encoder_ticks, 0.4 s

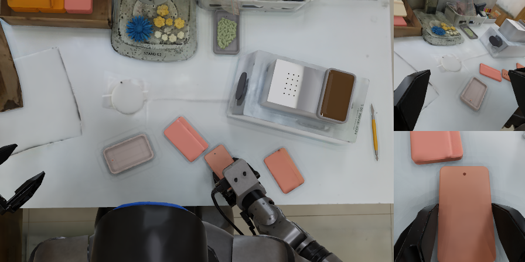R joints 27 -59 30 -35 28 10 -8, 120 -138 15, 56 39 -73, 57 -82 0, 50. L joints 34 35 65 -31 -54 47 -72, 138 228 187, 68 -69 -25, -58 -71 40, 76. Camera 150 -4 888, 6 -8 -99, 0 -100 8
2356,1378,2392,1653,2369,2164,1954,50,2440,2444,2784,1698,1437,2583,1229,76

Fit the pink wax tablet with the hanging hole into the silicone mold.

2370,1352,2373,1613,2388,2182,1947,38,2440,2444,2784,1698,1437,2583,1229,76
